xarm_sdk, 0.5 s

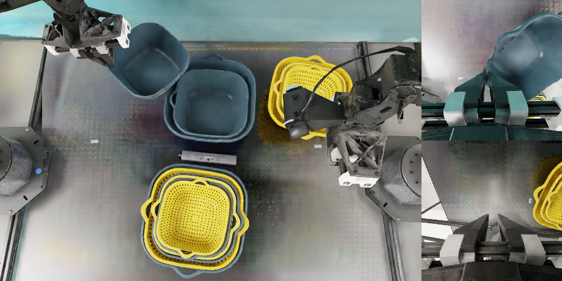R -2 -217 211, -25 0 -97, 97 -7 -25, 14. L 205 212 179, 1 -21 -98, 0 -98 21, 2. Camera -129 12 716, 29 -2 -96, 2 -100 3
right.set_servo_cartesian([-2.4, -216.7, 210.7, -165.4, 0.9, 86.2])
right.set_gripper_position(195)
left.set_servo_cartesian([205.0, 211.9, 179.3, 167.7, -0.6, 0.1])
left.set_gripper_position(30)

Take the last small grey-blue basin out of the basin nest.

right.set_servo_cartesian([-2.6, -216.6, 211.0, -165.5, 0.8, 86.2])
right.set_gripper_position(199)
left.set_servo_cartesian([194.0, 267.5, 132.2, 169.1, 1.0, 23.1])
left.set_gripper_position(0)
